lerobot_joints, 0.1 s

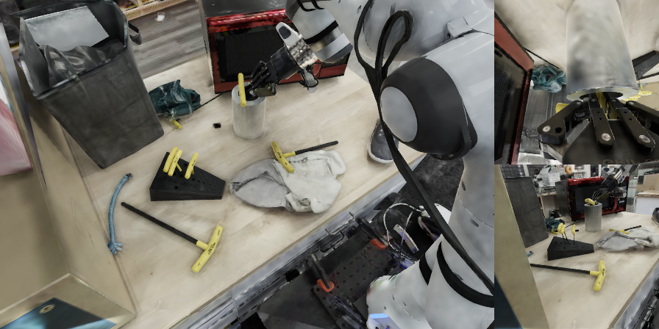R joints 19 21 -37 -111 72 111 -120, 650 13 152, 30 71 -64, -91 42 3, 13. Camera 110 383 760, 46 -31 -83, -57 -82 0
{"j1.pos": 19.1, "j2.pos": 21.4, "j3.pos": -36.7, "j4.pos": -111.0, "j5.pos": 71.5, "j6.pos": 110.9, "j7.pos": -119.7, "grip.pos": 15}

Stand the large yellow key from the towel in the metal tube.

{"j1.pos": 18.8, "j2.pos": 21.4, "j3.pos": -36.5, "j4.pos": -111.0, "j5.pos": 71.6, "j6.pos": 110.9, "j7.pos": -119.8, "grip.pos": 0}
